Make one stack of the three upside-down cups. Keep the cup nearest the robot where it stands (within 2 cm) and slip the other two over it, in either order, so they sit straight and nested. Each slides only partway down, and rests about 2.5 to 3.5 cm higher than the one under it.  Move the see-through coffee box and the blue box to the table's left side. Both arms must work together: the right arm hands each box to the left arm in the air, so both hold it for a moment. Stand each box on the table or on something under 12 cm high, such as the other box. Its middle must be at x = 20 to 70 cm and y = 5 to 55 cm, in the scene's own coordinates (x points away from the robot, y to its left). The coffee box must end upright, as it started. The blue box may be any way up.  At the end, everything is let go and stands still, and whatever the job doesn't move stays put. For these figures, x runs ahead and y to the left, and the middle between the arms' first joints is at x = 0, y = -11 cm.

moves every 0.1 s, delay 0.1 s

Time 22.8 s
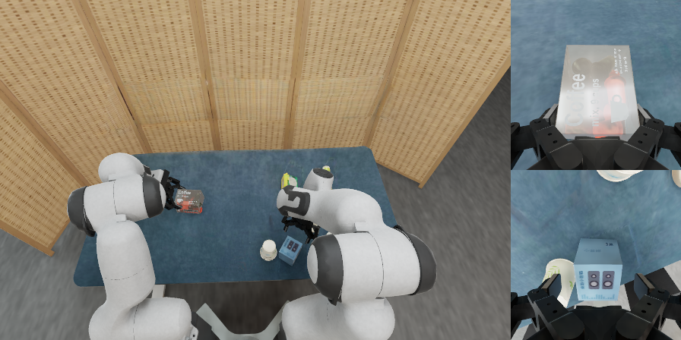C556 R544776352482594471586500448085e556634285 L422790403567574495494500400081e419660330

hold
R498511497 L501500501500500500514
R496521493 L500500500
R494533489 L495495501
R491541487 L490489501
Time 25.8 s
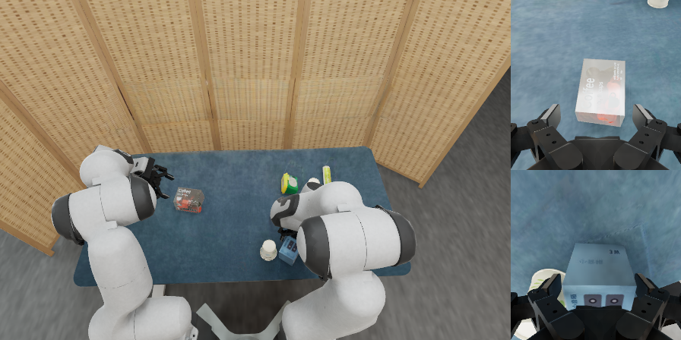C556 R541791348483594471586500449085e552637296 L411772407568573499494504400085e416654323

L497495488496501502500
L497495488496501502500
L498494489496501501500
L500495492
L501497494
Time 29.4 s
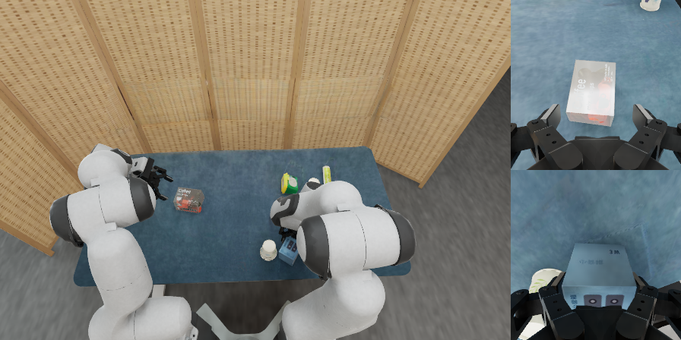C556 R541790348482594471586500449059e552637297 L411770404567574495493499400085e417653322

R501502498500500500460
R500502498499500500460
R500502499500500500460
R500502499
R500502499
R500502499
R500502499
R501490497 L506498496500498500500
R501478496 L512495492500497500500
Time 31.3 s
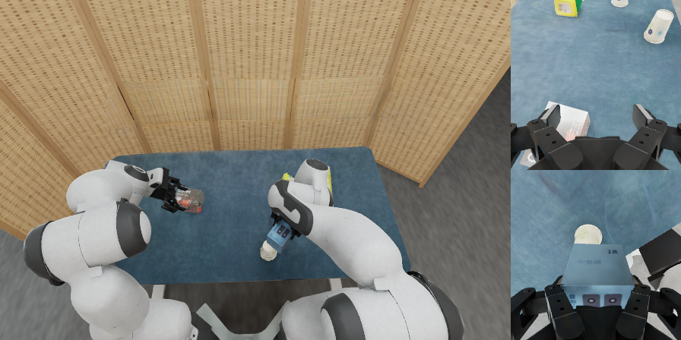C556 R527754350475594476577504436059e558635263 L435761387567574508513499401085e424638295

R427520552497523497490 L548473467502485497500
R426521554497523497490 L547473468501485497500
R427520554497523498490 L544475471501486497500
R426518553497523498490 L541478475501487497500
R434515547498521499490 L535487484501490497500
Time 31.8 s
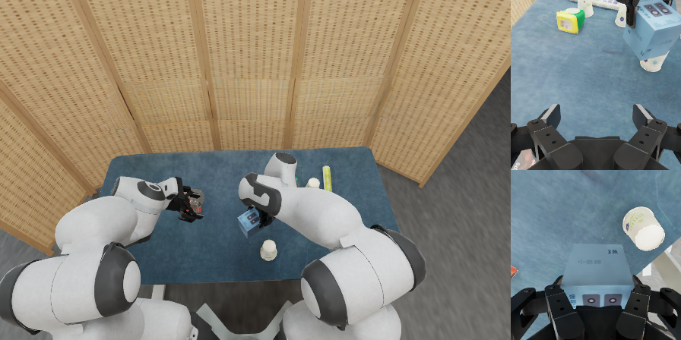C556 R498759366470594483554502416059e550634282 L454753374566573520530500404085e426634272

R441513542498519499490 L530495492501492497500
R454510534499515499490 L522501499501494498500
R463508529499512499490 L516505505500496498500
R475505521500508499490 L510503507500497498500
R483503515500506500490 L506501508
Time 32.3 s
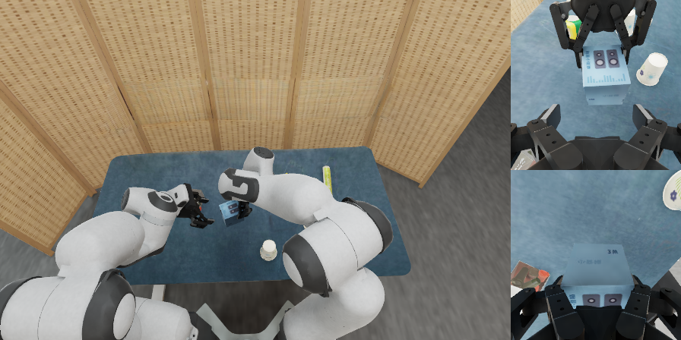C556 R482762376468594486539500408059e543637295 L461753370566572524535500406085e426634265

R489502510500504500490 L504501509
R491502508500503500490 L504501508
R492502507501503499490 L504501508
R492502507501503499490 L504501508
R492502507501503499490 L504501508
R492502507 L504501508
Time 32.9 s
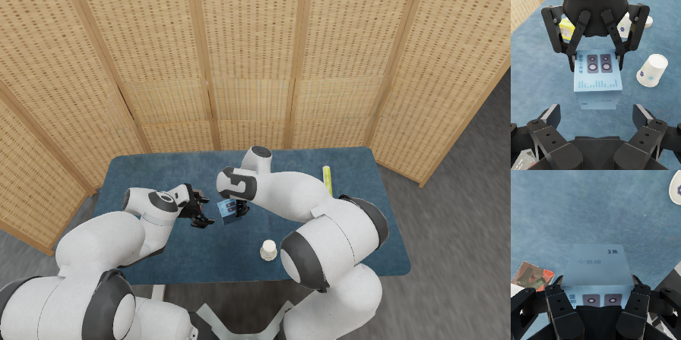C556 R482762377468594486538500408059e543637296 L462753370566571525535500407085e426634265

R492502507 L503501507
R493502506 L502502507
R494502505 L501501507
R494502505 L500500507
R495502505 L500499507
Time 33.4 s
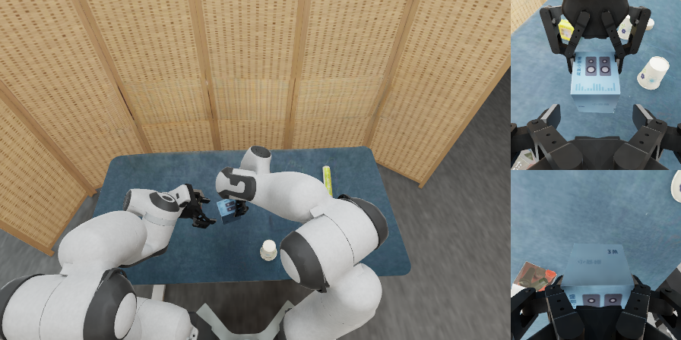C556 R481762378468594487536500407059e542637297 L462753370566571525536499407085e426634265

R496502504 L500499507
R497502504 L500499507
R497502504 L500499506
R497501503 L500500505
R497501503 L500500504
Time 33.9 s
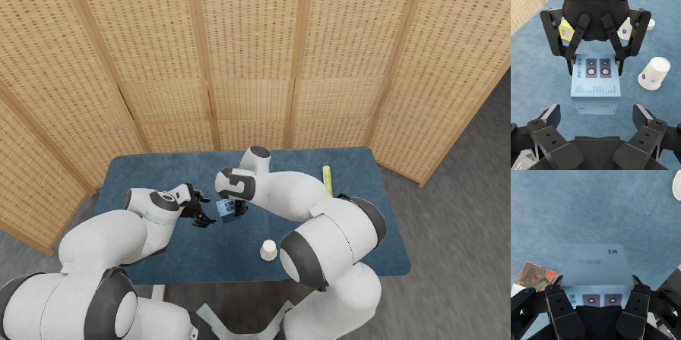C556 R480762378468594487536500407059e542638297 L463753371566571525536499407085e426634266

R497501503 L500500504
R497501503 L500499504
R497501503 L500499504
R497501503 L499499504
R499501502 L499499504
R500501502 L499499504
R501501501 L499499504
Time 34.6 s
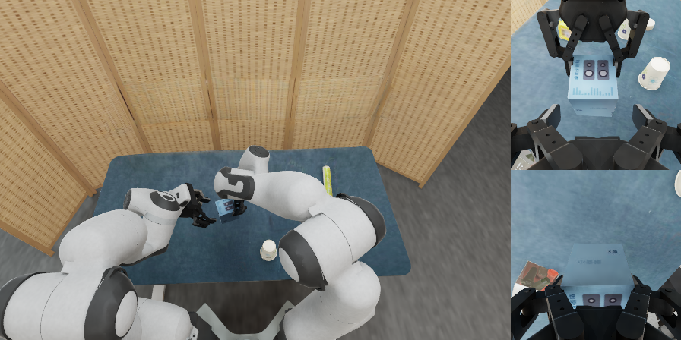C556 R479762378468594488536500407059e542638298 L463753371566571525536499407085e426634266

L499499504
L499500504
L499500503
hold
hold
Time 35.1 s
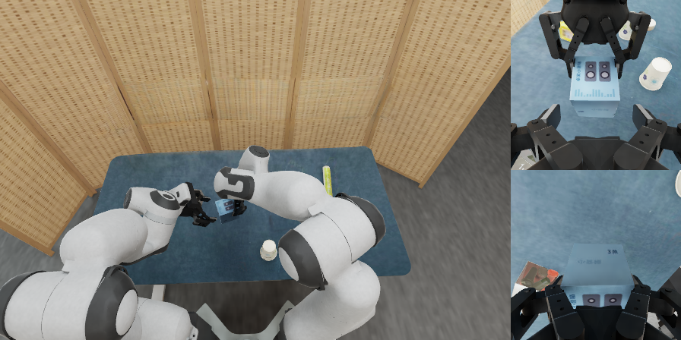C556 R479763378468594488536500407059e542638298 L463753372566571525536500407085e427634267

hold
hold
hold
hold
hold
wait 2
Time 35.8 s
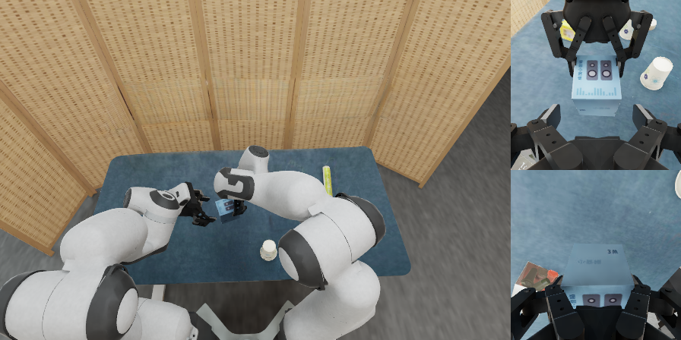C556 R480763379468594488536500407059e542638298 L462753372566571526536500407085e427634268

hold
L508508502
L514514505500499500500
L513515505
L513518506
L513518507
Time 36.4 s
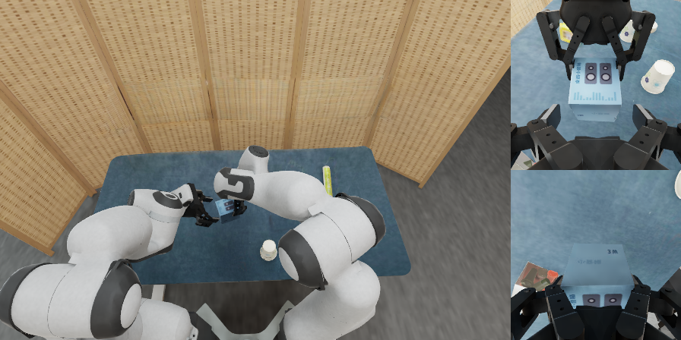C556 R480763379468594488536500407059e542638298 L466756373567569526537499407085e428634271

L513516507
L512515506
L510512505
L506508504
L505507504
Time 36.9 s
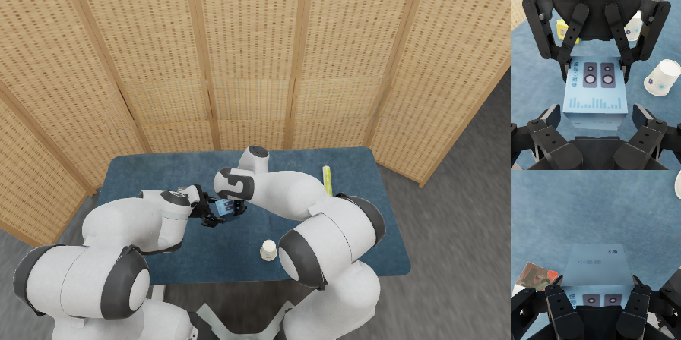C556 R480763379468594488536500407059e542638298 L469761375567570526537499407085e430634278

L505507504
L506507503
L507508503
L505506502
L503505502500500503500
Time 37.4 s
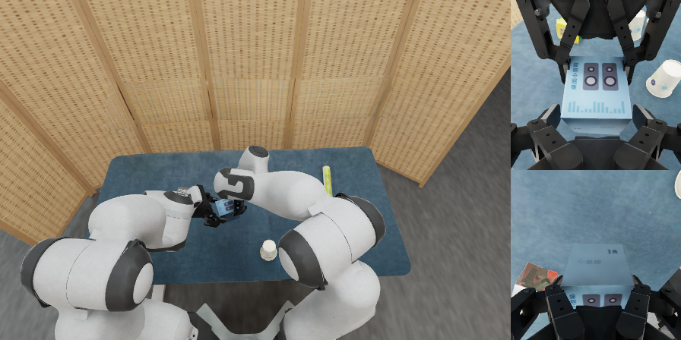C556 R480763379468594488536500407059e542638298 L471763376567569526537499407085e431634281

L501503502
L501501501
hold
hold
hold
L501501500501499502460
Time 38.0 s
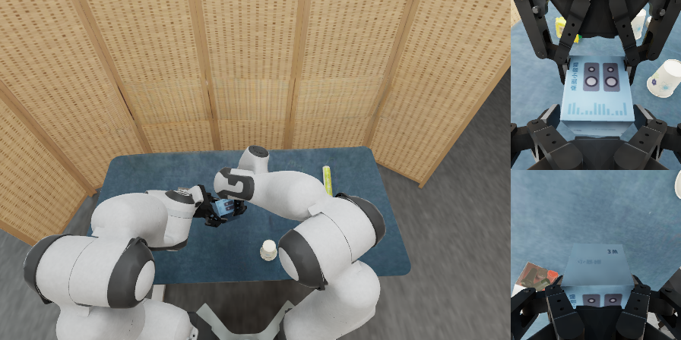C556 R480763379468594488536500407059e542638298 L472763376567570526537499407085e431634282

L501500500501499502460
L500500500500500501460
L499500500500500501460
L499500500500500501460
L499500500500500501460
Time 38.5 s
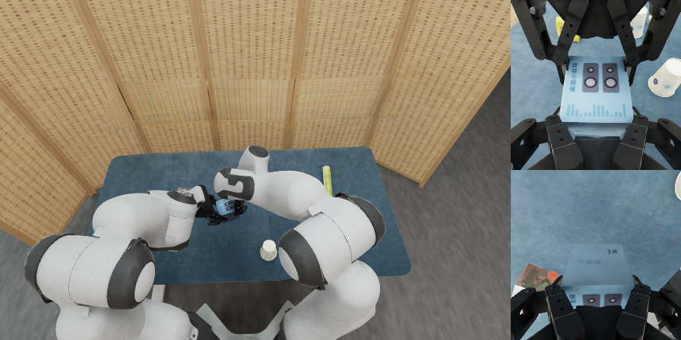C556 R480763379468594488536500407059e542638298 L472764376566571526537500407058e431634282

L499500500500500500460
L499500500500500500460
hold
hold
hold
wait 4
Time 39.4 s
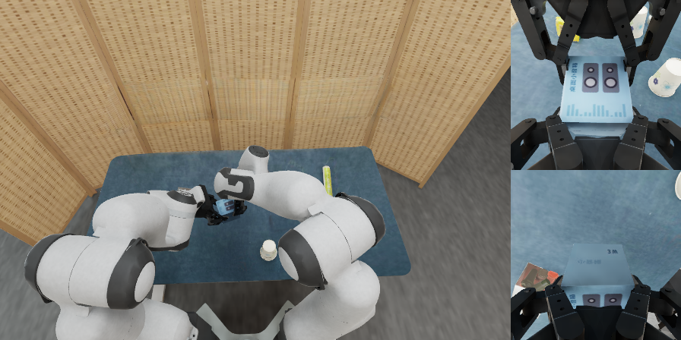C556 R480763379468594488536500407059e542638298 L472764376566571526537500407058e431634282

hold
R500499499499500500526
R500499499499500500526
R500499499499500500526
R500499499499500500522
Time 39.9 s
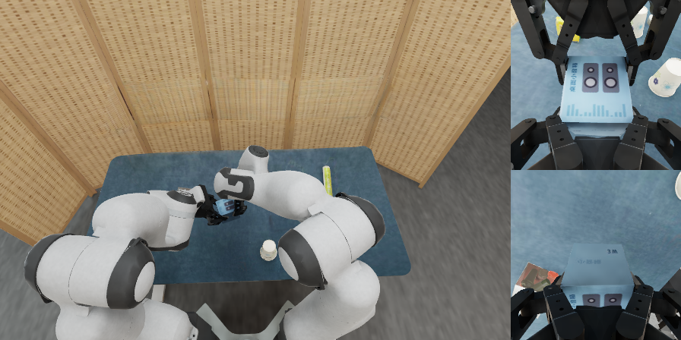C556 R479763379468594488536500407076e542638298 L472764376566571526537500407058e431634282

R501500499500500500509
R502502498
R502502498
R502502498
R502502498
R502502498
R502502498
R502502498
R506490500
R509478502
R523464508500499500500 L491498496
R537452514 L483498493
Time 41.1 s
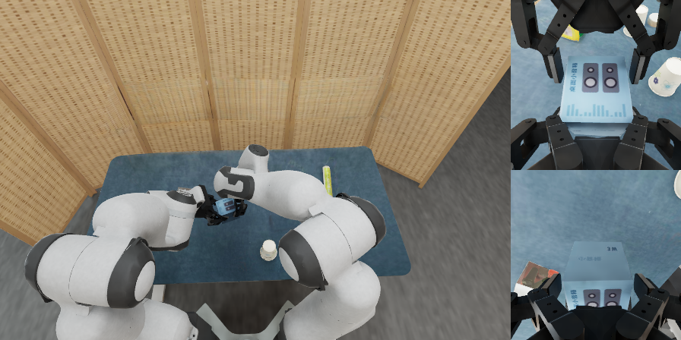C556 R480760379468594487536499407085e543637297 L472764376566571526537500407058e431634282

R557464525500496500500 L468499487
R571481532501494500500 L456499480
R579501535501492500500 L445504473
R581513537500491499500 L440507468
R578519538500491499500 L439512466501501497490
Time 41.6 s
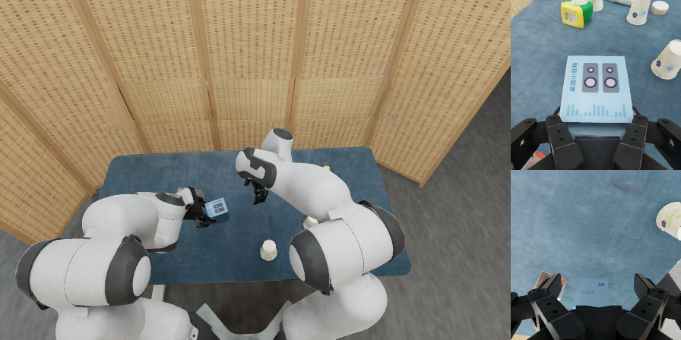C556 R505752389467594487539501408085e548637296 L456767373563573526538500408058e428634281

R575521540499491499500 L441516466501501497490
R574521542499490499500 L444519468500501497490
R574521543499490499500 L445522470500501497490
R575520544499490499500 L451527474499502497490
R576520544499490499500 L457532477499502497490
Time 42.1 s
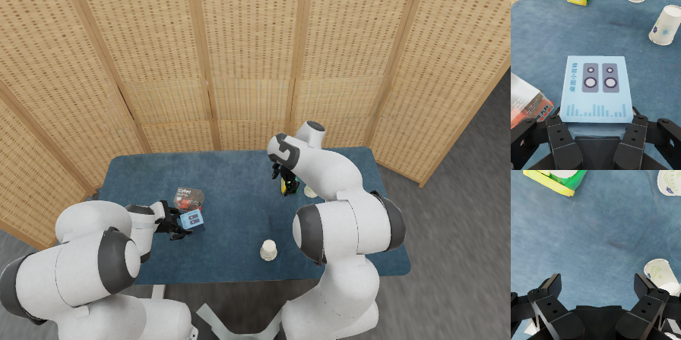C556 R533758402469594485547501412085e552641307 L432773363563572528539502408058e423635283

R576520544499490499500 L473535483498502497490
R577520544499490499500 L486536490498502497490
R577520544499490499500 L496531497499502497490
R576520543499490499500 L501526502500502497490
R566524538499491499500 L503522503500501497490
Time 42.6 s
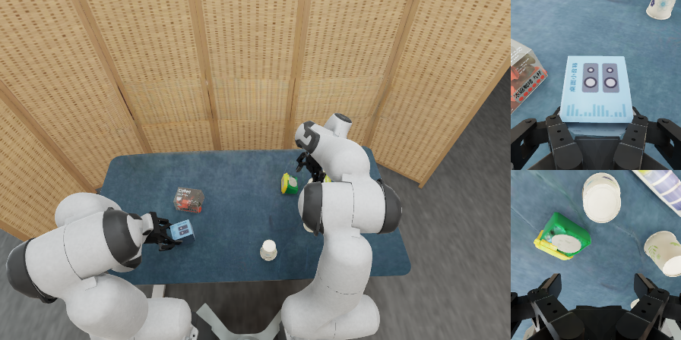C556 R562765416470594482554501416085e558649322 L424785358564573526537501407058e420637293

R556527533499491499500 L504519504500500497490
R534528521499493499500 L505515504501500497490
R516526512499494499500 L505513503501500497490
R505517506499495499500 L505509503501500497490
R501507504499496499500 L505505503501500497490
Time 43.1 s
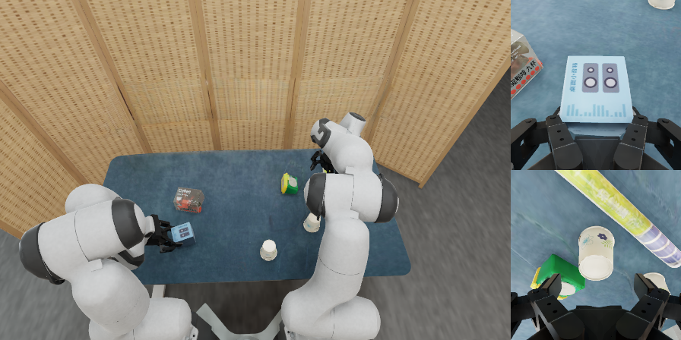C556 R574774422471593480557500418085e562658333 L424790358564573525537500407058e420640300

R502501505500496498500 L506503503501499496490
R503498505501496498500 L506502503501499496490
R503499504501496498500 L506501503501499496490
R503500503500497499500 L505502503501499497490
R503500503500497499500 L505502503501499497490
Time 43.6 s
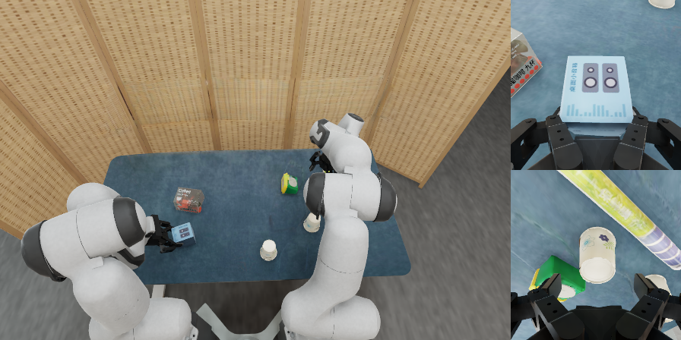C556 R574775423471593480558500418085e562659333 L424790358564573525537500407058e420640301

R504500503500497499500 L505502502501499497490
R504500503500497499500 L505502502501499497490
R503500503500497499500 L505502502501499497490
R503500503500497499500 L505502502501500497490
R503500503500497499500 L505502502501500497490
R503500503500497499500 L504502502
R503500503500497499500 L503502502
R503500502500497499500 L503502502
R502501501 L502502501
